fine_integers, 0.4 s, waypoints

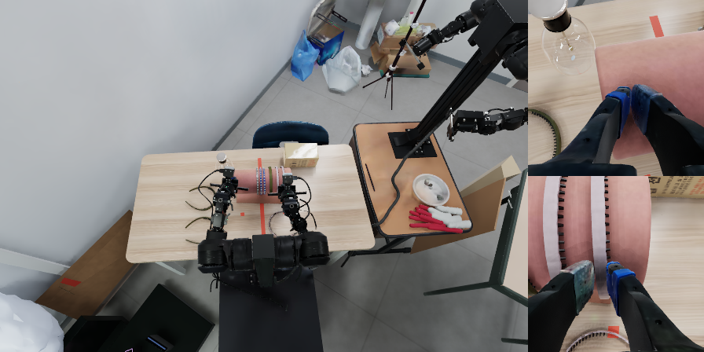R 356 -117 190, 77 0 -63, 0 -100 -1, 8. L 393 116 213, 78 -17 -60, -21 -98 0, 1. Camera -179 3 1316, 46 -2 -89, -6 -100 -1
35552,-11711,18970,-28346,96,-13400,807,39341,11625,21306,27131,-2879,13601,127

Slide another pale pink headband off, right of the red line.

35360,-14481,19015,-28491,-86,-13259,0,38929,11771,20347,27451,-2905,12923,44
